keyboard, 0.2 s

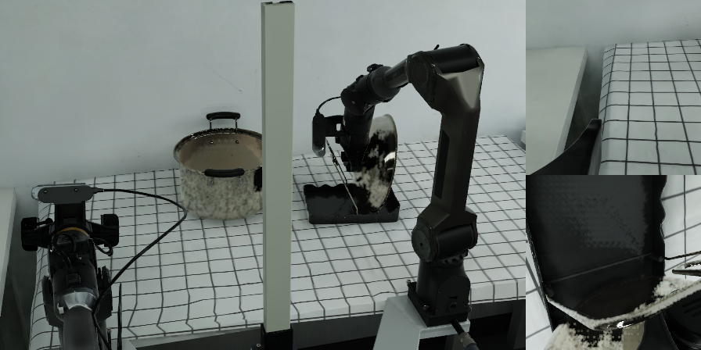R 187 671 1291, 2 88 48, 3 -48 88, 36. L -330 626 969, -28 30 91, 96 11 26, 100. Camera 793, 0 48 88, 100 0 0

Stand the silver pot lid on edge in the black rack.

R> f1 q1 z18 L> d5 r7 w11 k3 e2 l1
